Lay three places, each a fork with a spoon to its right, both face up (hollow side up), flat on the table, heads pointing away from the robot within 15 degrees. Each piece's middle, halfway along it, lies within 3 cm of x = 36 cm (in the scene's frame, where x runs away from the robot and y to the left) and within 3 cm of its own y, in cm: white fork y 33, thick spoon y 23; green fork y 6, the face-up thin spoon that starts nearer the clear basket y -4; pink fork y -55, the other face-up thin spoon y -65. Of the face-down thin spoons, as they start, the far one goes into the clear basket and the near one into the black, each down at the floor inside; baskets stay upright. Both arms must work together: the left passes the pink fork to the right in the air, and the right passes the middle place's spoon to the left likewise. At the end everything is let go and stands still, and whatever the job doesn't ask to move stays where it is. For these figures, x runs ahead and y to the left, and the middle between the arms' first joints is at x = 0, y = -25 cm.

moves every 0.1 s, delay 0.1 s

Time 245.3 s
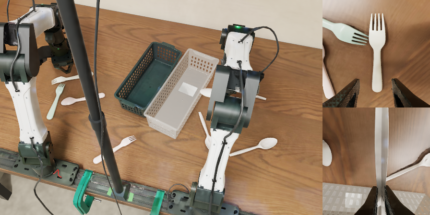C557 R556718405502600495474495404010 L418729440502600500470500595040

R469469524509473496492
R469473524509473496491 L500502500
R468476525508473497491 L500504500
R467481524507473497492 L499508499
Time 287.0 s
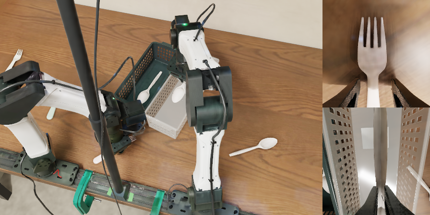C557 R522718416505599515587503451009 L470744365498600499561500421039

R496545499497501500492 L495502499
R498539497495501499492 L495502499
R500541495494502499492 L495502499
R500541497496502500492 L496502499
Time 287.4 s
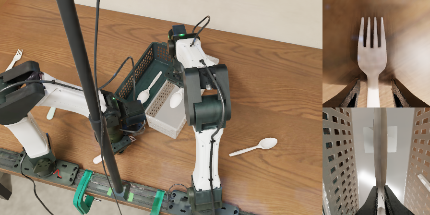C557 R521727417505599516588504452009 L470744365498600499561500421039

R501537496496502500492 L495503499
R502531494495502499492 L496502499
R501521496495502500492 L495502499
R501515497496502500492 L495502499
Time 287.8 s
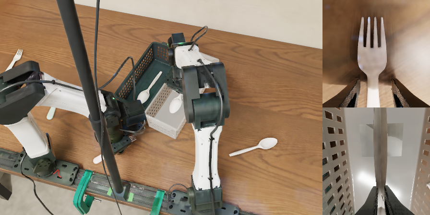C557 R521734416505599516588503452009 L470744365498600499561500421039

R501513497496502500492 L495503499
R501512497497502500492 L495502499
R501512498497502500518 L495502499500499501460
R501512497496502500518 L495503499500499501460
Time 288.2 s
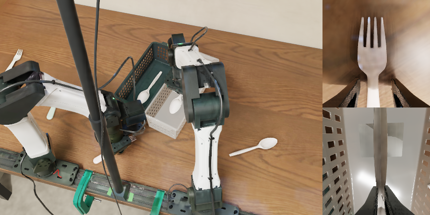C557 R521735416505599515588503452012 L470744365498600498561500421015

R501510497497502500514 L495503499500499501485
R501505499 L495502499500499501488
L495502499500500501488
L495502499500500501488
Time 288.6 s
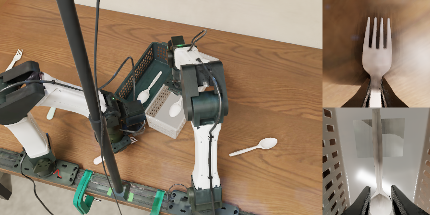C557 R521737416505599513587502451026 L470744365498600498561500421013

R500490500 L495491499
R500479500 L495480499
R500458503 L498462500499498497490
R498438512505500501500 L509447503500496489490
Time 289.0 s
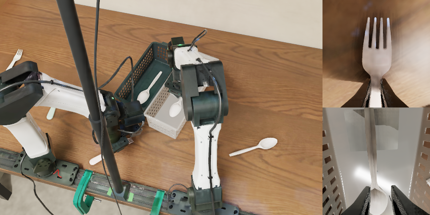C557 R522736412506600506587497451026 L466741363493600496561502421013

R496431516510499505500 L516443505498493480490
R495431517514499508500 L514447505496490477490
R492440513515498514500 L510454512493489476490
R493449511516498519500 L511458518492489476490
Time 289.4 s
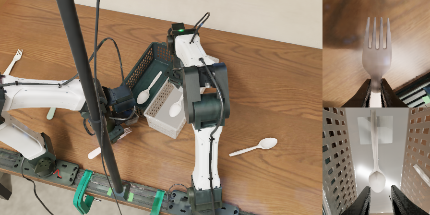C557 R520720414502599511587504450026 L468726366512599495568488427013

R491456508516497522506 L512462525491491476490
R488460505516495523506 L512464527492493475490
R483466499514494523508 L512466529492495474490
R480469498513493524506 L514465530494495472490
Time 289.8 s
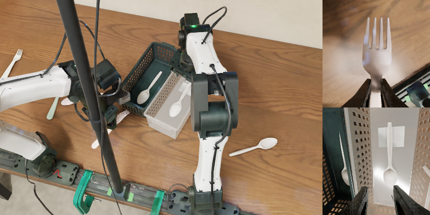C557 R520711417485596524584525452032 L468719374530595490574470440013

R478470498513493524508 L516465533495496471490
R477470498514493524506 L516466533495496472490
R476470497514494524508 L515468534495496472490
R476469496514494524506 L515468534495495472490
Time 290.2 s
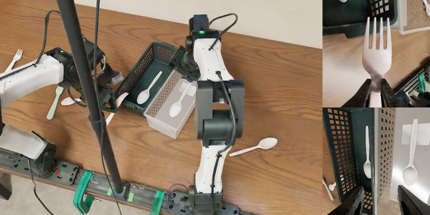C557 R515706418464587534577548459042 L470713386553584488571449452013

R476469495513494525508 L514467535495494472490
R476469495513495525505 L513465535495494472490
R476469494513495525507 L512465536495493472490
R476468493512495525506 L511464536494493472490
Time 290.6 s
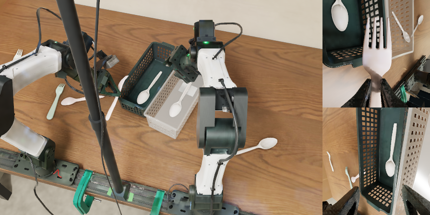C557 R509700418445571544566569470052 L472707398572568490561430462013

R477468492511495525508 L510464536493492472490
R478469492511495525506 L509464536492491472490
R479470491510495525500 L507464534490491473490
R479471489508494525500 L505466532487491474490
